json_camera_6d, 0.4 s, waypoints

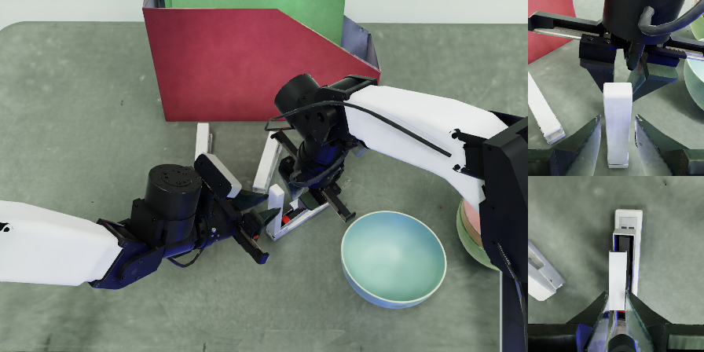R 55 38 786, -16 52 84, 58 74 -34, 11. L 5 44 731, 73 -16 66, 60 63 -50, 27. Camera 691, 0 -62 -78
{"right": {"position": [0.055, 0.038, 0.786], "rotation": [0.799, -0.432, 0.419, 0.579, 0.740, -0.342], "gripper": 0.011}, "left": {"position": [0.005, 0.044, 0.731], "rotation": [0.332, -0.762, -0.556, 0.596, 0.626, -0.502], "gripper": 0.027}}

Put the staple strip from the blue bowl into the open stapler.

{"right": {"position": [0.059, 0.045, 0.787], "rotation": [0.797, -0.437, 0.416, 0.584, 0.734, -0.347], "gripper": 0.000}, "left": {"position": [0.005, 0.044, 0.731], "rotation": [0.333, -0.762, -0.555, 0.596, 0.626, -0.503], "gripper": 0.025}}
